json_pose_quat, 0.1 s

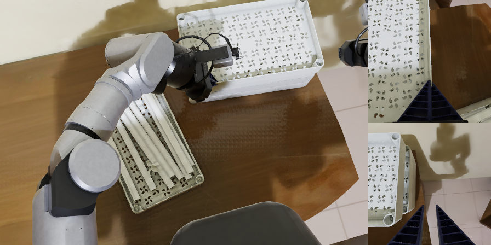R 439 -475 174, 53 -6 -84, -11 -99 0, 23. L 451 -144 149, -9 -60 -80, -99 12 2, 2. Camera 146 22 1095, 24 -7 -97, -27 -96 0
{"right": {"position": [0.439, -0.475, 0.174], "rotation": [0.016, 0.959, -0.052, 0.279], "gripper": 0.023}, "left": {"position": [0.451, -0.144, 0.149], "rotation": [0.245, 0.630, -0.708, 0.206], "gripper": 0.002}}

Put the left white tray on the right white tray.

{"right": {"rotation": [0.016, 0.959, -0.052, 0.278], "gripper": 0.024}, "left": {"position": [0.454, -0.148, 0.146], "rotation": [0.235, 0.627, -0.714, 0.205], "gripper": 0.000}}
